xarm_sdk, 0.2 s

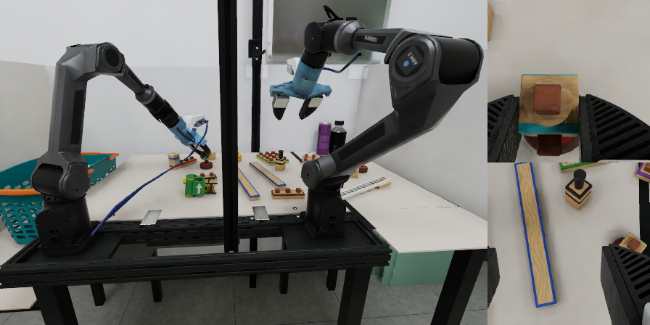R 215 -259 236, 66 5 -75, 8 -100 0, 58. L 427 23 63, 45 -50 -74, -74 -67 0, 31. Camera -494 -54 318, 95 -8 -31, -9 -100 0
right.set_servo_cartesian([214.6, -258.8, 236.1, -179.7, -41.6, 4.1])
right.set_gripper_position(519)
left.set_servo_cartesian([427.5, 22.7, 62.9, -180.0, -42.2, -48.0])
left.set_gripper_position(272)

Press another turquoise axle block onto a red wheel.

right.set_servo_cartesian([214.7, -258.9, 236.0, -179.7, -41.6, 4.2])
right.set_gripper_position(531)
left.set_servo_cartesian([426.4, 24.0, 57.4, -180.2, -41.6, -47.9])
left.set_gripper_position(0)
